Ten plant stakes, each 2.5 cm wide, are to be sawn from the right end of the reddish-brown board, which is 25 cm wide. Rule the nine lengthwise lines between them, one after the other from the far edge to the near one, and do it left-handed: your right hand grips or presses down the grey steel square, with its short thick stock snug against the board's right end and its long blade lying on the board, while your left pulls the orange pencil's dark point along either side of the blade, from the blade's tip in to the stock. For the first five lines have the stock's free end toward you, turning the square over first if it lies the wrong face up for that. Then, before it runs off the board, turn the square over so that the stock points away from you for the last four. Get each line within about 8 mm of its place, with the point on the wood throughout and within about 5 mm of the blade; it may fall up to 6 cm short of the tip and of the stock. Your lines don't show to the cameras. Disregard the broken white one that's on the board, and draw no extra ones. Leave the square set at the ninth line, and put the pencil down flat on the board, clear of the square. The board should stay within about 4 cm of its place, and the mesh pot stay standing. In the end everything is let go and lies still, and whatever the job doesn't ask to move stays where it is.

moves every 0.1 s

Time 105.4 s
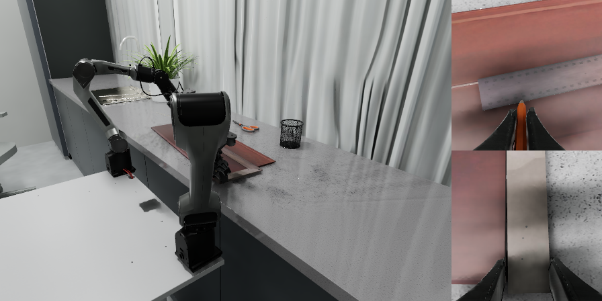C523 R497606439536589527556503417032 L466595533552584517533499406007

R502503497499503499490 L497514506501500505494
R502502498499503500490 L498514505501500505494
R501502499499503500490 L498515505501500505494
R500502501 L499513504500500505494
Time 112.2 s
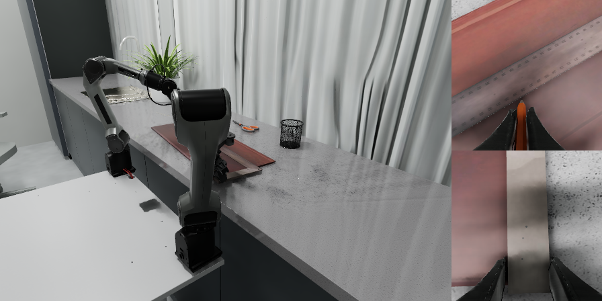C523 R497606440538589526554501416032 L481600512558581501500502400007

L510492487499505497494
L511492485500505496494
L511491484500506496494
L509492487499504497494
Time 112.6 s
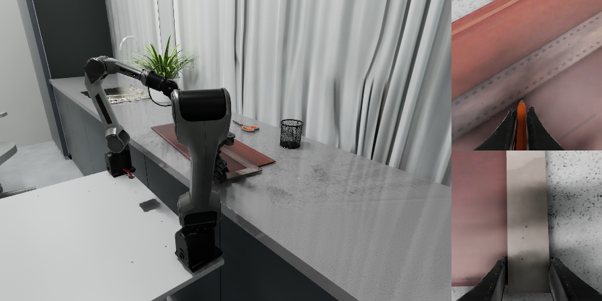C523 R497606440538589526554501416032 L483600509559580499496502400007

L508492488499504497494
L509491487499505497494
L510491484499505497494
L510491483499506496494
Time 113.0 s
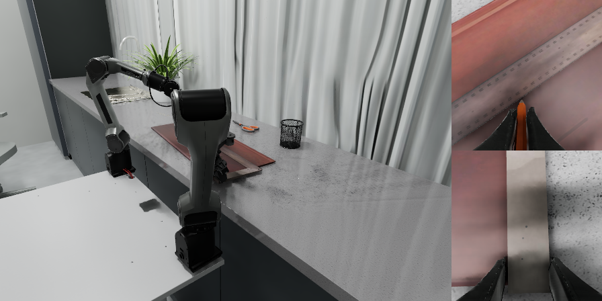C523 R497606440538589526554501416032 L485600506560580496492502400007

L508491487499504496494
L509491487499504497494
L509490486499504497494
L510490484499505496494
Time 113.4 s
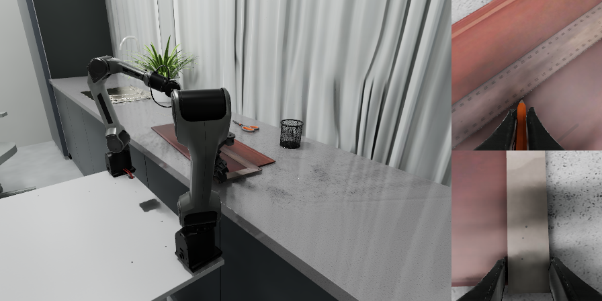C523 R497606440538589526554501416032 L486600503560580494488502401007

L510490484499506496494
L508490487499504496494
L508490487499504497494
L509490486499504496494
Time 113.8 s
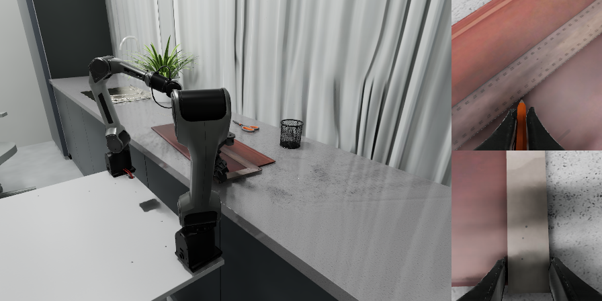C523 R497606440538589526554501416032 L488600501561579492484502401007

L510490484499505496494
L510489483499506496494
L508489486499504497494
L508489486499504496494
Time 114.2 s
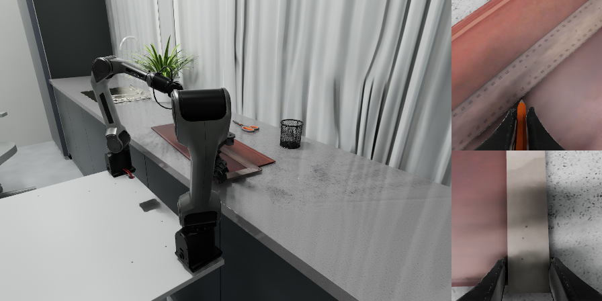C523 R497606440538589526554501416032 L490600497561578489480502402007

L509489486498504496494
L510489485498505496494
L510488483498505496494
L508488486499504496494
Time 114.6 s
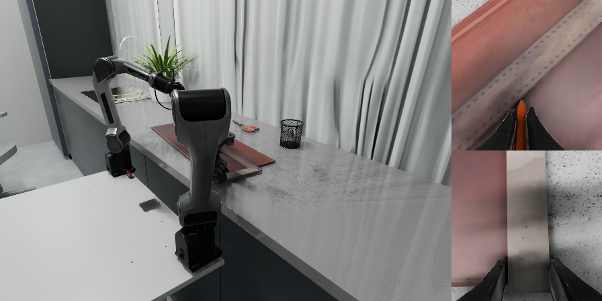C523 R497606440538589526554501416032 L492600495561578487477502403007

L508489486499504496494
L508488485499505496494
L509488484498505496494
L510488483498505496494
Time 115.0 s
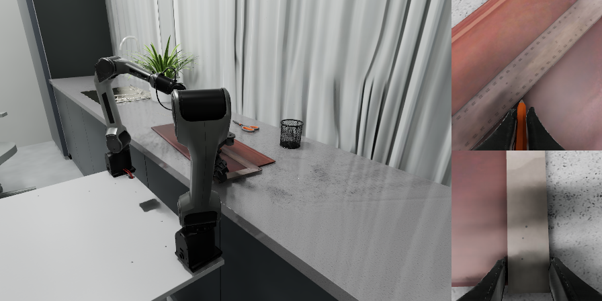C523 R497606440538589526554501416032 L493600492561577484473502404007

L508488486498504496494
L508487486498504496494
L508487485498505496494
L509487483498505496494
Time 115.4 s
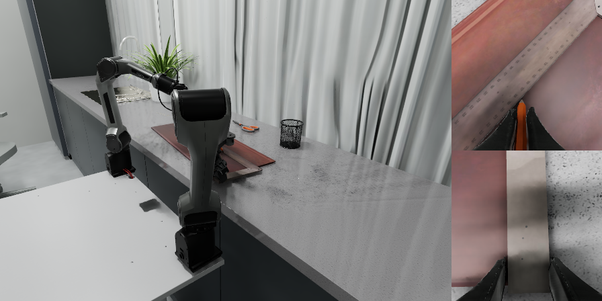C523 R497606440538589526553501416032 L495600489561577482470502405007

L509487482498505496494
L507487485498504496494
L507486486498504496494
L508486485498504496494
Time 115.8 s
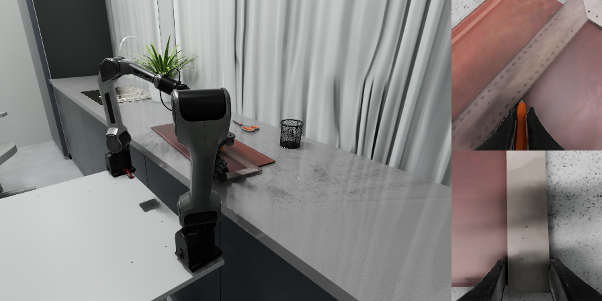C523 R497606440538589526553501415032 L497600487561576479466502406007

L509486483498505495494
L509486482498505495494
L507486485498504496494
L507485485498504496494
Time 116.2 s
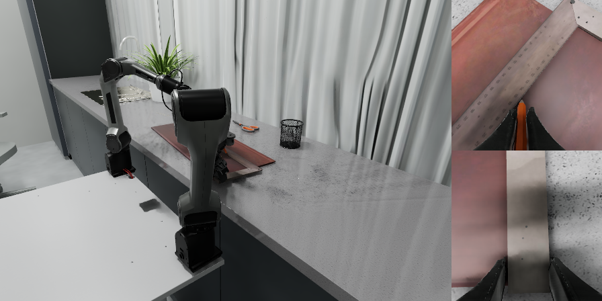C523 R497606440538589526553501415032 L499600484561576477463502407007

L507485485498504496494
L508485483498505495494
L508485482498505495494
L506484485498504496494
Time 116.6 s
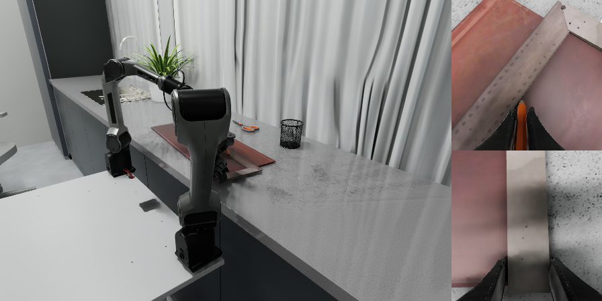C523 R497606440538589526553501415032 L501600481561575475459503409007

L506484485498504496494
L507484484497504496494
L508484483497505495494
L508483482497505495494
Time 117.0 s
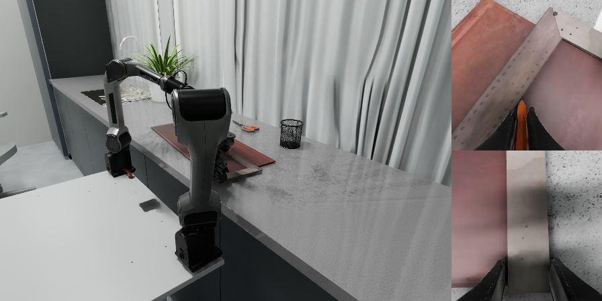C523 R497606440538589526553501415032 L502600478561574472456502410007

L506483485498504496494
L506483485498504496494
L506483484497504496494
L507483483497505495494
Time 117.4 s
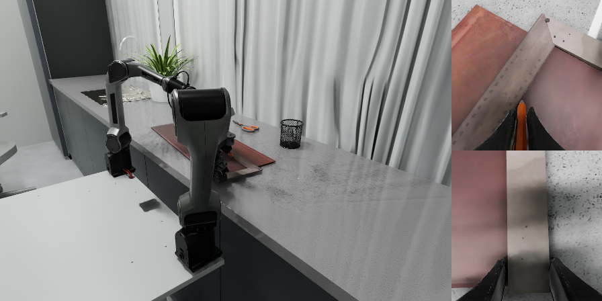C523 R497606440538589526553501415032 L504600475560574470453502412007

L507482482497505495494
L505482484497504496494
L506482484497504496494
L506482484497504496494
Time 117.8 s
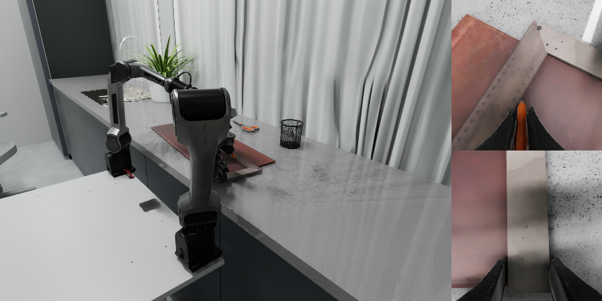C523 R497606440538589526553501415032 L506600473560573467450502413007

L505481484497504496494
L505478487497503495494
L505474489497502494494
L505471490497502493494
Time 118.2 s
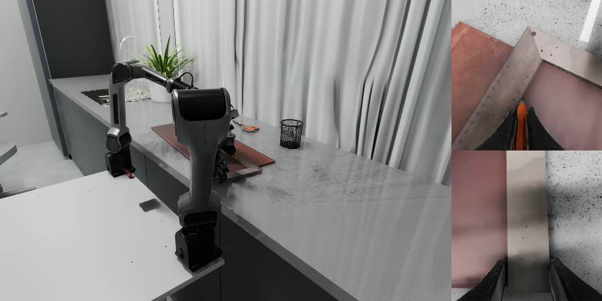C523 R497606440538589526553501415032 L507600471560573466448503415007

L505470491497502493494
L504471492497502493494
L504471493497501494494
L504471493496501494494
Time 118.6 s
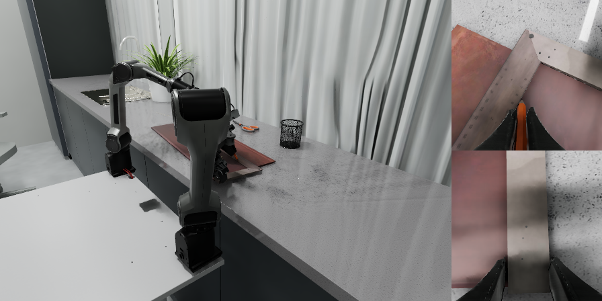C523 R497606440538589526553501415032 L508600470559573465447503415007

L503471493496500494494
L503472494497500494494
L503472494497500494494
L502475495497500494494
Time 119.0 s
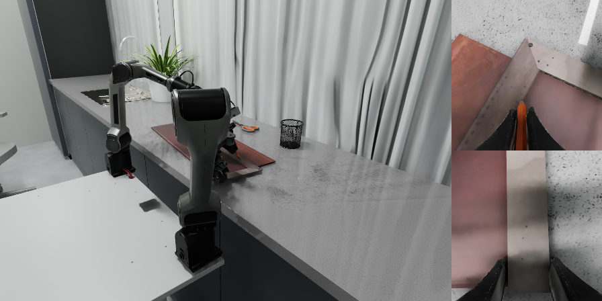C523 R497606440538589526553501415032 L509597469561571465447503415007

L500482496498500496494
L499490497
L500496499
hold
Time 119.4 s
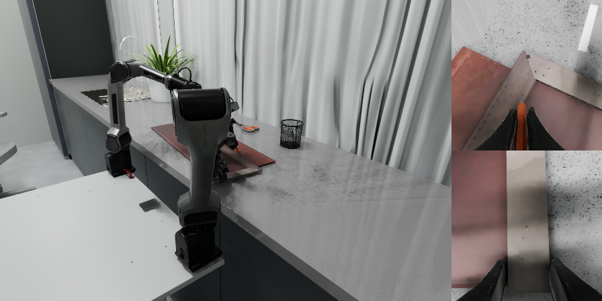C523 R497606440538589525553501415032 L509593468563568463447504415007

hold
hold
R501493498503501498490 L488502514500494502494
R503486496506501495490 L477503528499487504494
R508489489505501496490 L462505550500478507494
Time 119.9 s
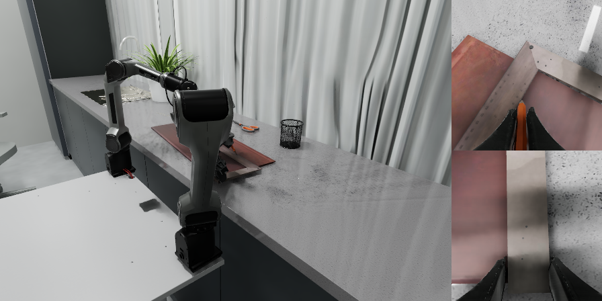C523 R496606439540588526556500417032 L504592472564570467453501412007

R516492484505502497490 L453507565500471509494
R515499488504505498490 L447508575501467510494
R510505494503506499490 L444511576501466512494
R506508496502506499490 L443513576502466513494
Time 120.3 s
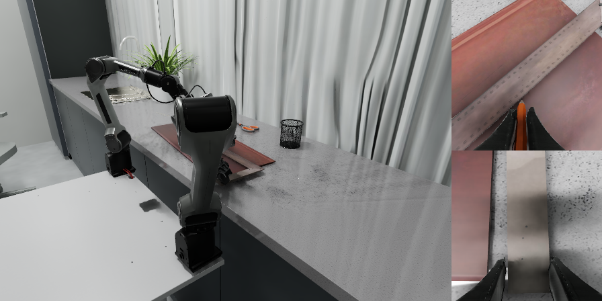C523 R498606436540587528557500418032 L486591495565575490488497401007

R506511494500506499490 L442514576502466514494
R506508494499506498490 L443514576502467514494
R507504494499506498490 L444514575503468514494
R507502494499506498514 L453512567502473512494
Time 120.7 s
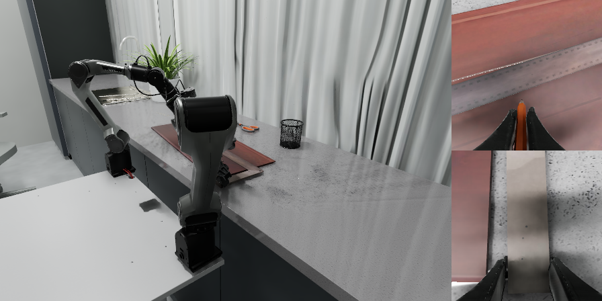C523 R498608436540587529557501418033 L468590519557581512526496403007

R507502494499506498514 L461509560502478511494
R507503494500506501511 L476510540502487510494
R506504495502506504500 L488512521502495509494
R503504497502504504500 L496512508501500507494
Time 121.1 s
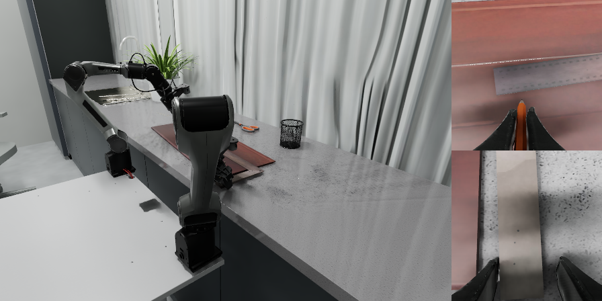C523 R500608435541587527556500417044 L461589530551583521541498409007

R501504498501503503500 L499512506501501506494
R500503499501503502500 L499512506501501506494
R501503499501503502500 L499512506501500506494
R501503499501504502460 L499511505501500505494
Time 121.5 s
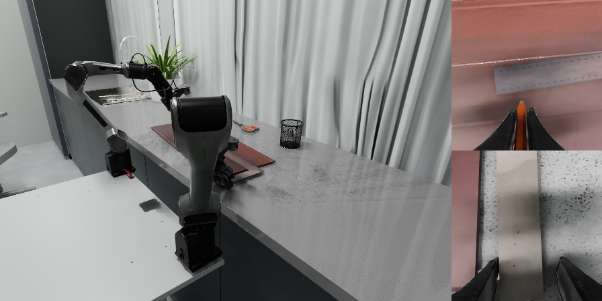C523 R500609436540588527557500418038 L461590531550584521540499409007

R501503498501504502460 L499508504501500504494
R501496498503505502468 L499505503
R501489499504506503468 L499503502
R513490508504506503468 L499502501
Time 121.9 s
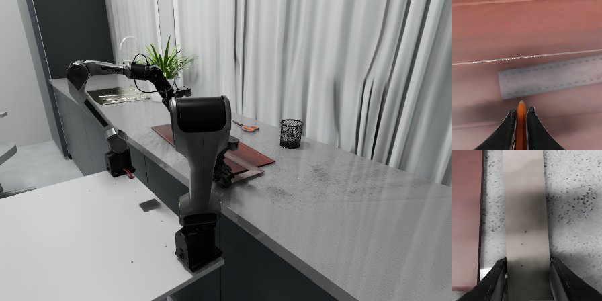C523 R501608436539588527556500417032 L461592531548585522540500409007

R524490518504506502490
R521491519505505501490
R510492517506503501490
R502497511505502501490
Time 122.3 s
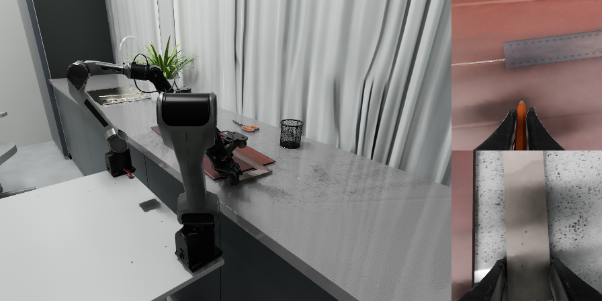C523 R506608438540588525554499416032 L461592531548585522540501408007

R500499508504503501490
R500502507503503501490
R500503506503503501490
R500502505503503501490
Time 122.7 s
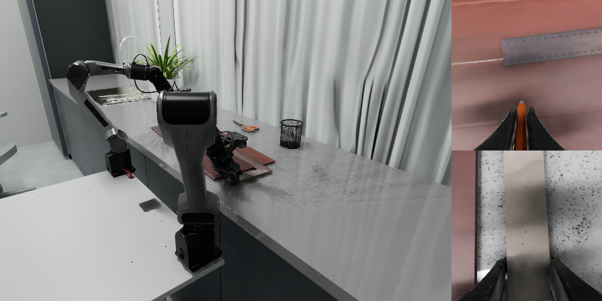C523 R506608439540588525554499416032 L460592531548585522540501408007

R500501504503503501490
R499500503503503501490
R499500503503503501490
R499500503503503501490
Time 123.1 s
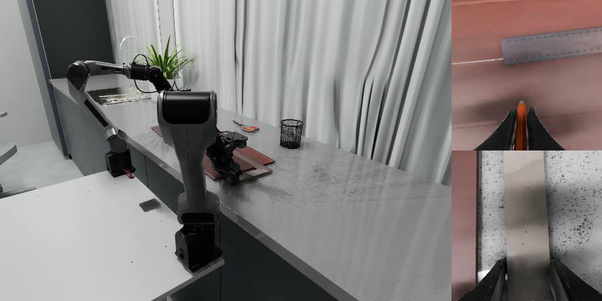C523 R506608439540588525554499416032 L460592531548585522540501408007

R499500503503503501490
R499500502503502501490
R500500502502502501490
hold
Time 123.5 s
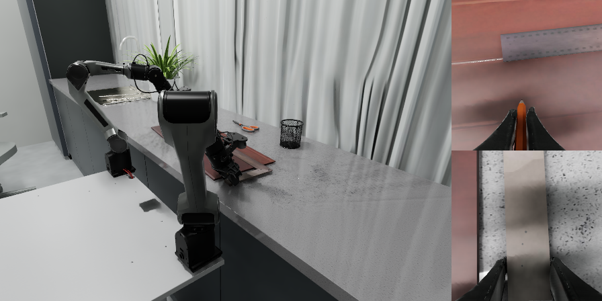C523 R506609439540588525553500415032 L460592531548585522540501408007

hold
hold
R499487504504500498508
R499475508507499495500
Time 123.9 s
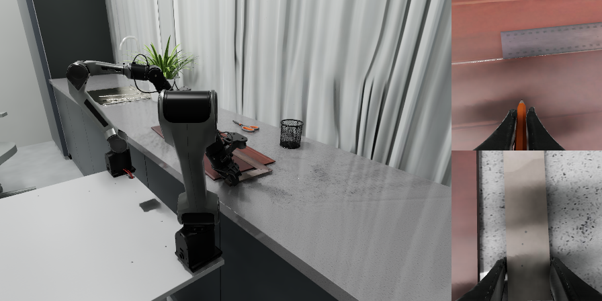C523 R506608440540588526553501415032 L460592531548585522540501408007

R501463508509499491500
R504453508511499488500
R509448507513499482500
R512446508514500479500
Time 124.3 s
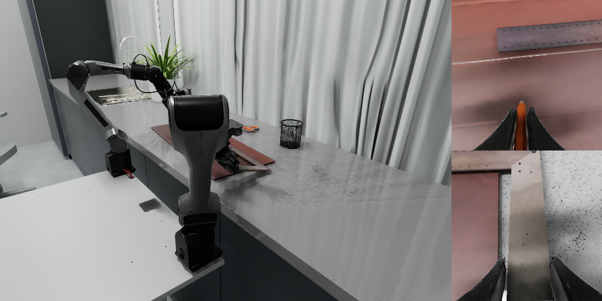C523 R506597442551579534553502415032 L460592531548585522540501408007

R520442513513500480500
R527439518511500483500
R531444518513500478500
R532450516515500471500
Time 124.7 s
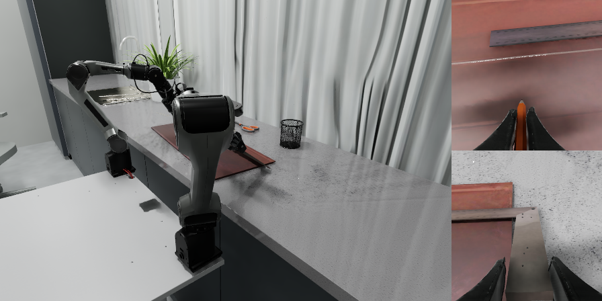C523 R513582447564563543554502416032 L460592531548585522540501408007

R530456515517500467500
R529459515520501466500
R533456520518501471500
R538452524516501476500
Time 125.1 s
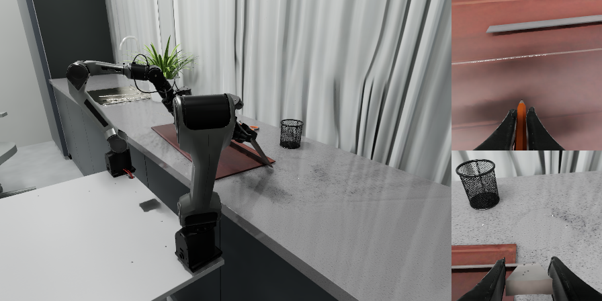C523 R522573453578534552555501416032 L460592531548585522540501408007

R542456528505498492500
R543462529496496507500
R543468529490494515500
R542471527488493517500
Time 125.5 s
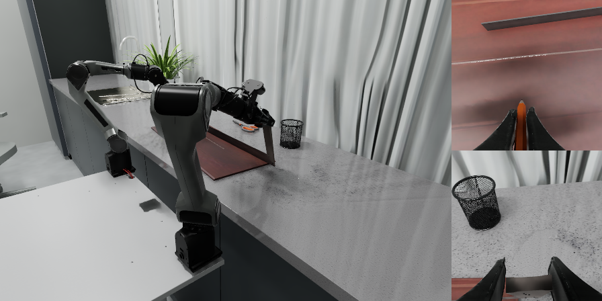C523 R537567463573546550555502417032 L460592531548585522540501408007

R541476526488492517500
R539478526488491518500
R536483527490491516500
R535485526491491515500
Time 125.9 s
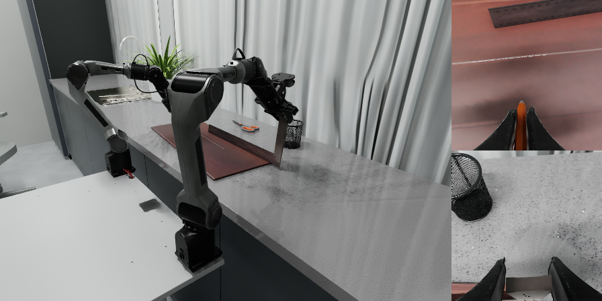C523 R552569471556573540558501418032 L460592531548585522540501409007

R535488527496492508500
R536491527500493503500
R535497526503495500500
R534501524503496499500
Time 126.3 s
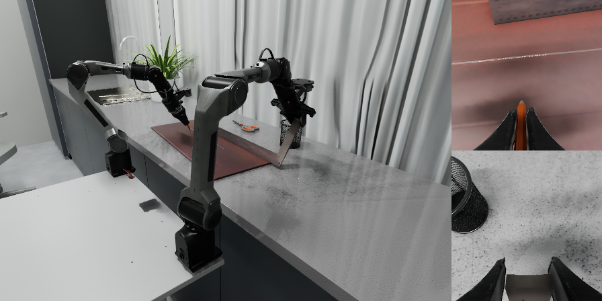C523 R565576480546581537560502420032 L460592531548585522540501409007

R528508521503497498500
R523513518503497498500
R514516513503496499500
R508517509503496499500
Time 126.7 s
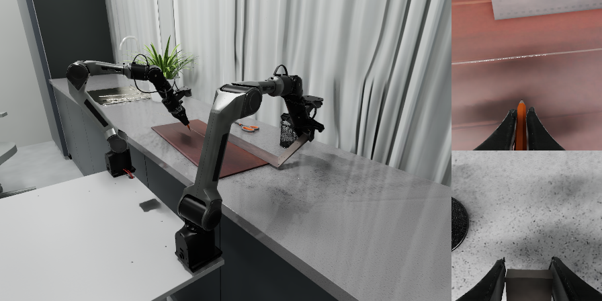C523 R573592484542585532559502419033 L460592531548585522540501409007

R503508508504496498500
R501500509505495497500
R501491510505495496500
R501486511506495495500
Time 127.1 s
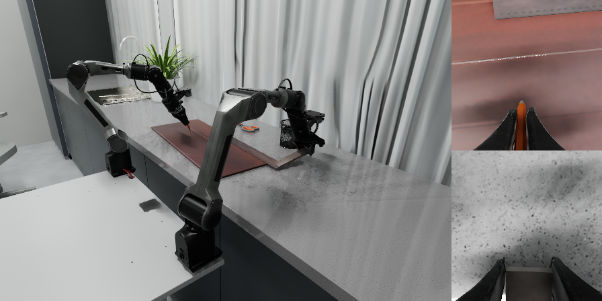C523 R575604484539587530559502419033 L460592531548585522540501409007

R499480509506495495500
R497475508506495495500
R497469507506495495523
R497466507506495494523
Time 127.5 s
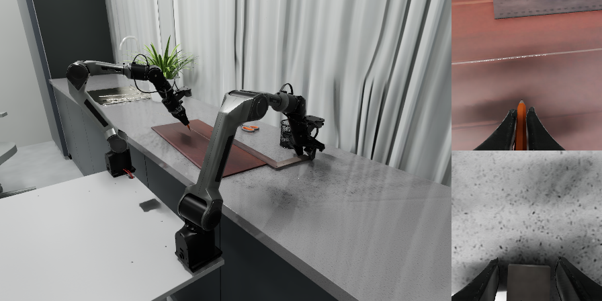C523 R575608485537588529560501420048 L460592531548585522540501409007

R497464507507496495513
R497464507508498495500
R497464508508498495500
R497463508508498495500
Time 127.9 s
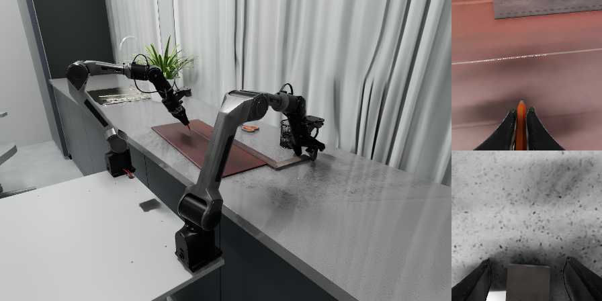C523 R575608485538588529561500421055 L460592531548585522540501409007

R497465507508498495500
R497470507507499496500
R498481506505499498500
R499492503
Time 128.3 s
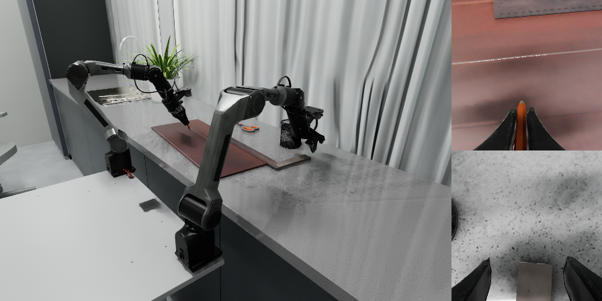C523 R574600486540585535562503422055 L460592531548585522540501409007

R500498502
R501498501
R502498501
R501499500
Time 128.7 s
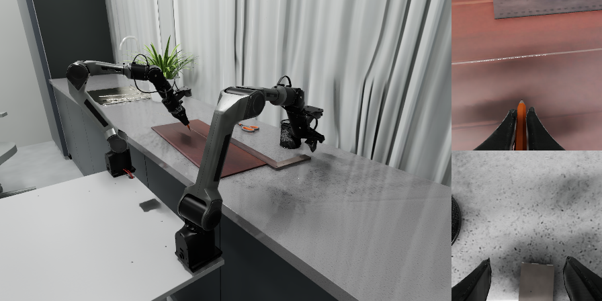C523 R574600487540585535562503422055 L460592531548585522540501409007

R501499500
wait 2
R500503498499501500500
R499505497499503501500
R499507495498504501500
R498509494498504502500
R496511493497504502500
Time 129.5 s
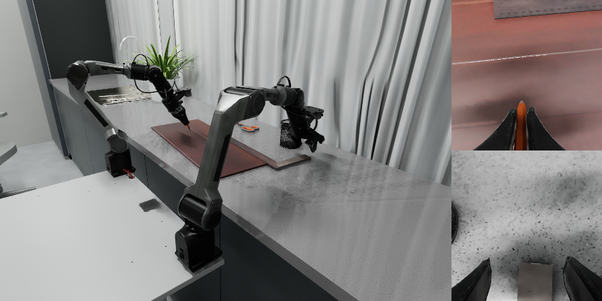C523 R574600486540585534560503420055 L460592531548585522540501409007

R495512493497504502500
R496511492497505502500
R496510492497504502500
R496510492497504502500
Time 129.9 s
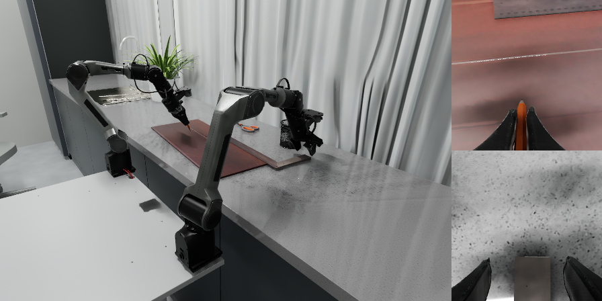C523 R573603484540586531557503418055 L460592531548585522540501409007

R496510492497504502500
R496511493497504502500
R496512494497503502500
R497512495497502501500
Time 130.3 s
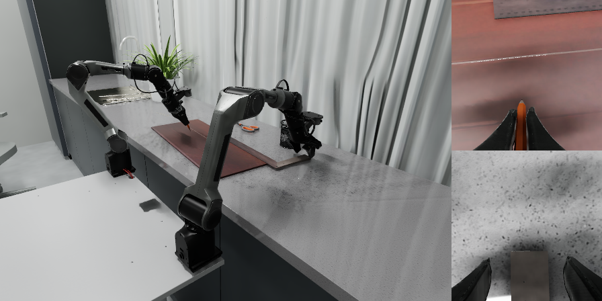C523 R573605483540587529554503416055 L460592531548585522540501409007

R498513496497501501500
R499513497
R499514497
R499515497
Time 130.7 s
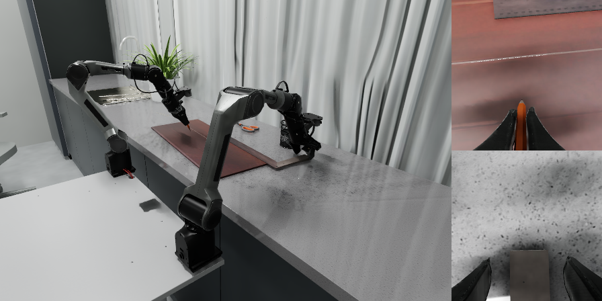C523 R573606483540587529554503416055 L460592531548585522540501409007

R499515497
R499516497497501501500
R499517497497501501500
R498518497497501501500
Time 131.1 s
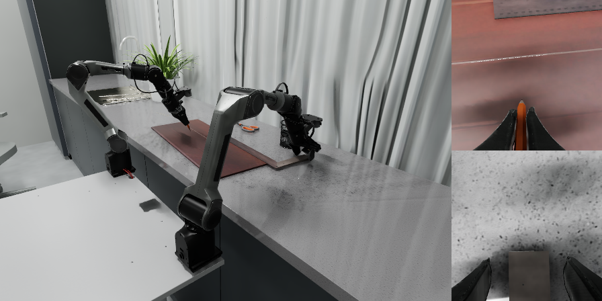C523 R573607483541587529554503416055 L460592531548585522540501409007

R498517497497500501500
R498515497497500501500
R499513497497500501500
R499512497497500502500
